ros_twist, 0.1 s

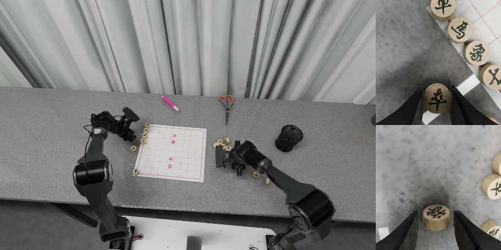R 306 -146 24, 25 -7 -97, 97 4 24, 36. L 410 341 29, 29 -21 -93, -65 -76 -2, 25. Camera -116 43 905, 56 3 -82, 6 -100 0

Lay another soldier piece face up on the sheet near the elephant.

right_twist: {linear: {x: 0.005, y: -0.001, z: -0.001}, angular: {x: 0.00, y: 0.00, z: 0.00}}
right_gripper: {position: 0.036}
left_twist: {linear: {x: 0.000, y: 0.000, z: 0.000}, angular: {x: 0.00, y: 0.00, z: 0.00}}
left_gripper: {position: 0.018}
